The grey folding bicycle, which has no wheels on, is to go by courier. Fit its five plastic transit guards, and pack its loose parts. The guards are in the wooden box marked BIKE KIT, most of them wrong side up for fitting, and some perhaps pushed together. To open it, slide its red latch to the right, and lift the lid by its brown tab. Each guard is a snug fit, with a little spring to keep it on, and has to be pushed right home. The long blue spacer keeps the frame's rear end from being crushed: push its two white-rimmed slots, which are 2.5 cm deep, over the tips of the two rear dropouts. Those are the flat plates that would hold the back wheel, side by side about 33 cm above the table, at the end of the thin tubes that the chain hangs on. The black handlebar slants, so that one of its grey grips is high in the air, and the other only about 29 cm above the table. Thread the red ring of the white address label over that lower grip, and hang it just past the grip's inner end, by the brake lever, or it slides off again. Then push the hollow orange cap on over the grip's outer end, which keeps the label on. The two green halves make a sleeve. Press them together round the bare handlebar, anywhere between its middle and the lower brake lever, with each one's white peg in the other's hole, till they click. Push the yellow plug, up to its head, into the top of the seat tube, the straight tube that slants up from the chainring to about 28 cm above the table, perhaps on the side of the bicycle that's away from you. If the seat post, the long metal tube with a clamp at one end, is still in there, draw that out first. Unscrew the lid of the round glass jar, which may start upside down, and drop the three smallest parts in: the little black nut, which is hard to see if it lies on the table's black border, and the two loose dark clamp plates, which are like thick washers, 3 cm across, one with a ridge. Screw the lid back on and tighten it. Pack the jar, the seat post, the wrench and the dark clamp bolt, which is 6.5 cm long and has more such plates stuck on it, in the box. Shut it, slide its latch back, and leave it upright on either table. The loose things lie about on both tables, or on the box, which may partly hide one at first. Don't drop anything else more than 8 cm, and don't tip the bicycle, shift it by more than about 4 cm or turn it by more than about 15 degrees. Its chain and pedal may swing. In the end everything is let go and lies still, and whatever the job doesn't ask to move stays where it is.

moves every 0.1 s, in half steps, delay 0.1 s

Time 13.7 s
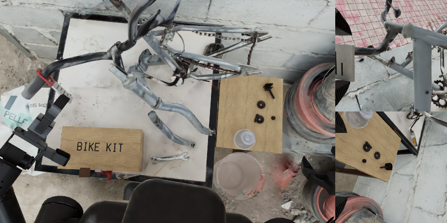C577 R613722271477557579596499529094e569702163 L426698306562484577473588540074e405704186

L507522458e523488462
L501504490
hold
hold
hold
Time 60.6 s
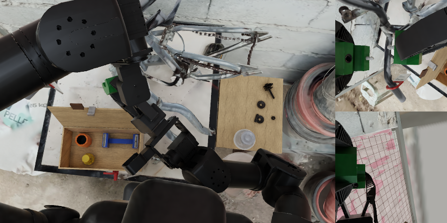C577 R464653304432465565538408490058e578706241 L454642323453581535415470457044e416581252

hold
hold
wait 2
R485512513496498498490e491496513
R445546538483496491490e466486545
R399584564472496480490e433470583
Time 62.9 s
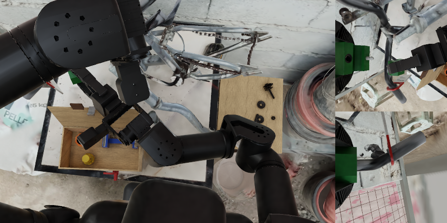C577 R432683322427508568508402520058e555691266 L454643326457584534413472460044e414584255

L451584584476502468490e452576574
L423612586473498466490e446594578
L400632574472494468490e445604568
L390636552474490474490e450600552
L400618526479490482490e461584535
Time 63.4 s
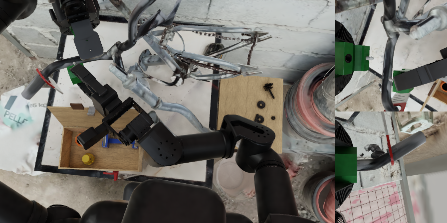C577 R432683322427508568508402520058e555691266 L435670345483597514408489464044e404602269

L433578509487492489490e475554518
L474534502494496496490e489524507
L496508502
hold
hold
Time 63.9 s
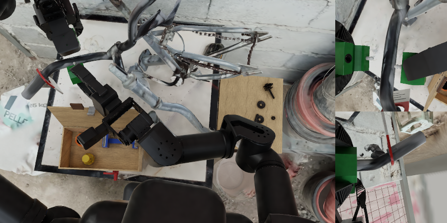C577 R432683322427508568508402520058e555691266 L427679347487599508408491461044e399612273

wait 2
L496522494496502502490e502506504
L492560479490508505490e505512510
L488572475487510507490e505514512
L493542483492506505490e503508508
L498512494
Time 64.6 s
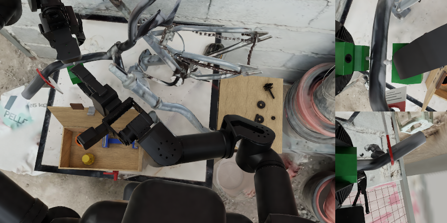C577 R432683322427508568508402520058e555691266 L425689343484599503407486466044e400613275

hold
hold
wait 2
R500502506 L500498496
R497502510 L503496490
R495500512498500500490 L503494488
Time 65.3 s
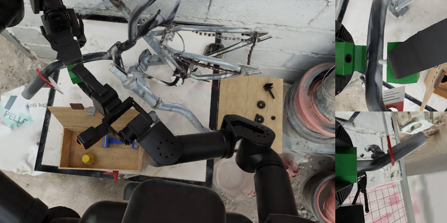C577 R432683323427508568508402520058e555691266 L426689342484599503407486467044e400613274

R495498510 L503494490
R497498510 L503496492
R497500508 L501498492
R497498508 L501498492502500502490
R495498508 L501496492
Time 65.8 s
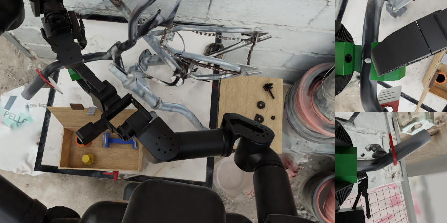C577 R431683325427509568508403521058e554691266 L426688340483598503407485466044e398612273

R497500508 L503496490
R497500508498500502490 L501496492
R497500508 L501496492
R498498506e497488510 L500498494
R498500504e499488510 L500498494
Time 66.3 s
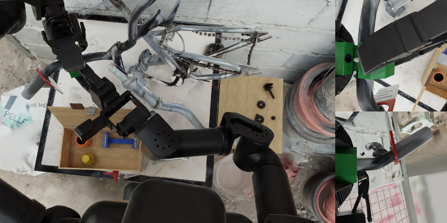C577 R430684327427509568509403523058e553690267 L427688339483598504407485467044e397611271

R498498506 L501498492
R497502508 L501498492
R495502508 L501498492
R498500506 L500498494
L502498496
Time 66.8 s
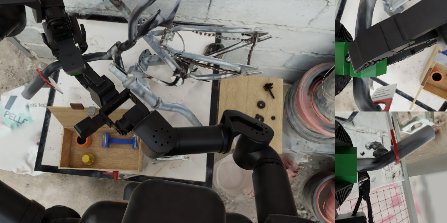C577 R430684329428509568509403522058e553689268 L427687337483598504407485467044e396611270

hold
hold
hold
R498500502 L502498496
R498502504 L502498494
R498502506 L505498492
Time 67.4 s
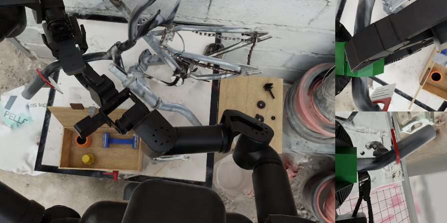C577 R429684329427509568509403522058e553689268 L427687337482598504407485466044e396610270

R497502510 L505498490
R499502508 L504498494
R502502506 L506500496
R504502506 L508500497
R504502506 L508500497
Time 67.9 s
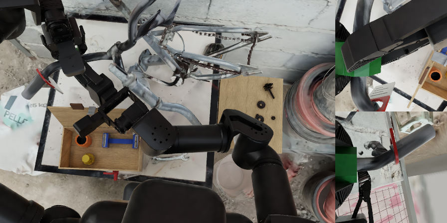C577 R428684329427509568509403522058e553689268 L427687336482598504407484466044e395610269

R504502506 L508500497
R504502506 L508500497
R504502506 L508500497
R504502506 L508500497
R504502506 L508500497
R504502506 L508500497
R504502506 L506500496
R504502506 L506500496
R504502506 L506500496
R504502504500502500534 L506500496498502498514
R504502502500502500534 L506500498498502498512
R504500502500502500530 L506500500500502498510
R502498500500502500515
L496502502
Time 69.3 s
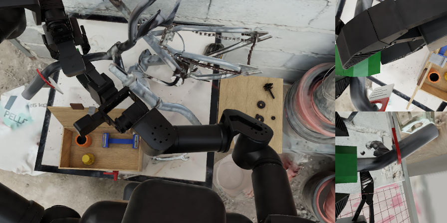C577 R429684330428509569509403522091e553689268 L428687336483599504407486467054e395610269

hold
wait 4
R500500496496498502500e502504496
R507496489483498509500e507516487
R518486481468496520500e512532473
R532476474458494527500e519548459
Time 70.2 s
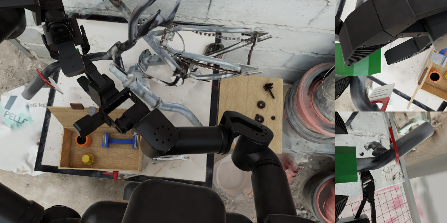C577 R430683327426513566514407534092e554693264 L428687336483598504407485467055e395610269

R548464472453494534500e522556446
R566452471453494538500e525560434
R584448473457492539500e528560424
R598446474463492539500e531556418
R606450474469494536500e531548418
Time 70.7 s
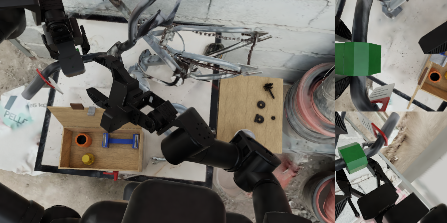C577 R447673318416512553535437570092e560706249 L428687336483598504407485467055e395610269

R607454472478496528500e526538422
R594464473484498521500e523530432
R574474478491500515500e518520445
R547486488495500510500e513512465
R520496496e505504484
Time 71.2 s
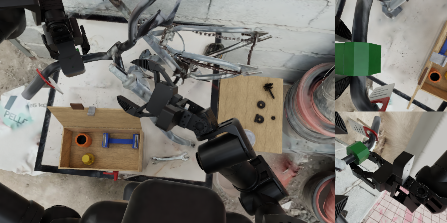C577 R467665312413504549542454578092e565713234 L428687336483598504407485467055e395610269

R506500500
hold
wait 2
L504484502500496494500e492502495
L508442505506486476500e464514475
L504388504514476455500e434528451
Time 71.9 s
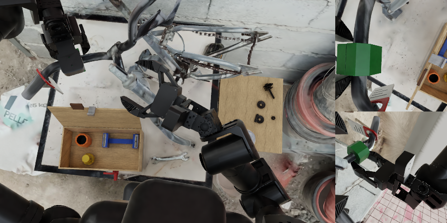C577 R468665312413504549542454578092e566714232 L429683336490599504407492463055e391613266

L488348501519472441500e419540431
L469334490519472441500e423548428
L456354478516478449500e439546435
L465404481513488465500e463532455
L483460493507494487500e485512481
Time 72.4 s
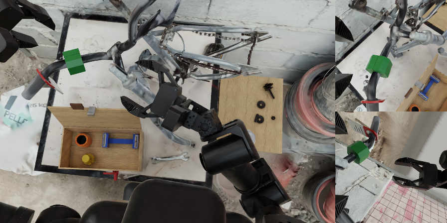C577 R468665312413504549542454578092e566714232 L421649333533592519424538447055e376621253

L498490498
L502496498
hold
hold
L504504498e500502500
L512518497500504498500e496512500
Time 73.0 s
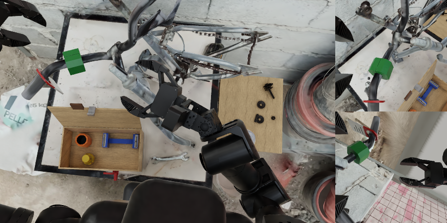C577 R468665312413504549542454578092e566714232 L421648332533592520425539446055e374624250

L525538492502508494500e490528495
L535556487503508490500e483542491
L542566479503510488500e481550484
L544572471505510488500e478556476
L547572462509510489500e477558462
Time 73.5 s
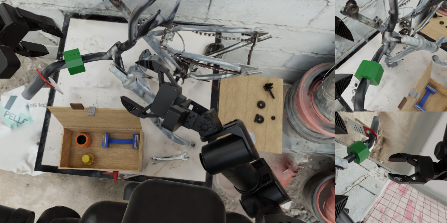C577 R468665312413504549542454578092e566714232 L430661329542588522425548454055e371633246

L546568451511510489500e476554450
L541564443513508489500e477548438
L537558439517506493500e480538426
L533550432518506497500e482522420
L534542426518510501500e488506419
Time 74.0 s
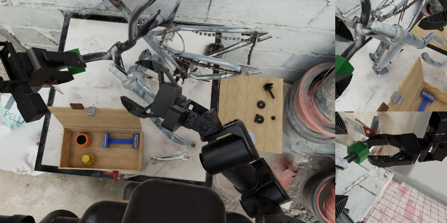C577 R468665312413504549542454578092e566714232 L440676316551580532427560467055e366643231

L530542422518510505500e492488417
L531540418515512509500e498474420
L531540416513514513500e504462428
L533538418511516515500e507454438
L531536418509518515500e510450449
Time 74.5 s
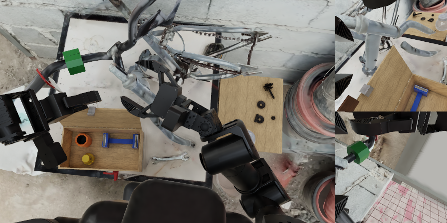C577 R468665312413504549542454578092e566714232 L448685296548578539419557485055e365638212

L530532426507518513500e511450461
L525528436503516512500e512456473
L518524449501514510500e509466485
L510516471500508506500e507480492
L503506488e502492498
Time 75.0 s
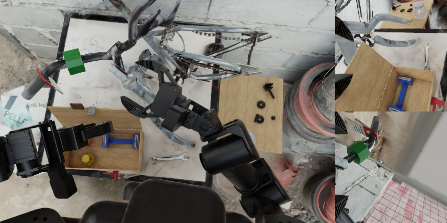C577 R468665312413504549542454578092e566714232 L454691282546581536413550498055e367629205

hold
hold
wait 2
L496510500500502502500e500500504
L486534503497504512500e496500524
L475566508494504522500e492504550
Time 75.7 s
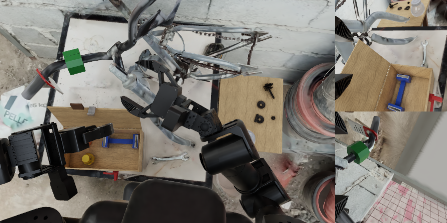C577 R468665312413504549542454578092e566714232 L452694282543583535411546499055e367629208

L469592510492506527500e490512571
L465610507492508531500e491526584
L466620503491508533500e493542586
L472626496492508531500e498558582
L481624488492506527500e500572570
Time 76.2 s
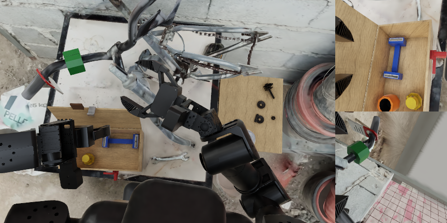C577 R468665312413504549542454578092e566714232 L442722286517594530401517504055e365636225

L488616479492504521500e504580552
L494604471495502518500e507580533
L497588468495498514500e509572519
L502564474497498510500e507556509
L500540480498498506500e506538500
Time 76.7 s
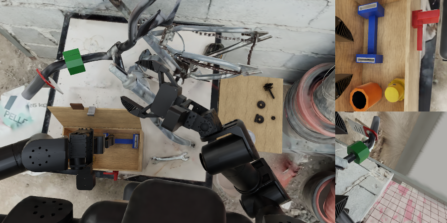C577 R468665312413504549542454578092e566714232 L439746281501596527400500504055e366652235

L503518488e502518496
L500506496
hold
hold
hold
